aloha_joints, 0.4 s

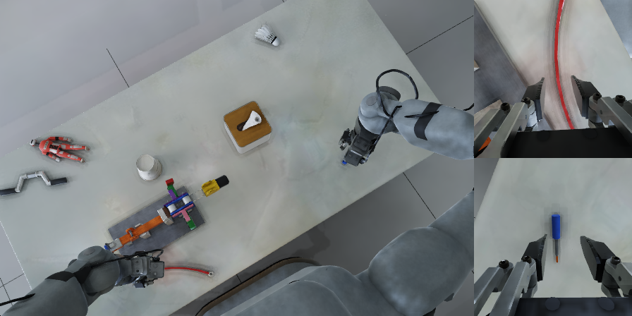R joints -1 9 -75 96 -21 12 -47, 286 -454 86, 0 1 -100, 81 58 0, 41. L joints -12 -33 97 -107 -10 14 35, 254 194 70, -10 -24 -97, -91 41 0, 30. Camera 143 0 1365, 21 -12 -97, -48 -88 0
[-0.211, -0.571, 1.689, -1.861, -0.179, 0.250, 0.615, 0.30, -0.012, 0.155, -1.304, 1.671, -0.358, 0.217, -0.828, 0.41]

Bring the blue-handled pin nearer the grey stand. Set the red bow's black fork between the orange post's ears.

[-0.211, -0.571, 1.689, -1.861, -0.179, 0.250, 0.615, 0.29, -0.031, 0.170, -1.317, 1.643, -0.381, 0.220, -0.795, 0.42]
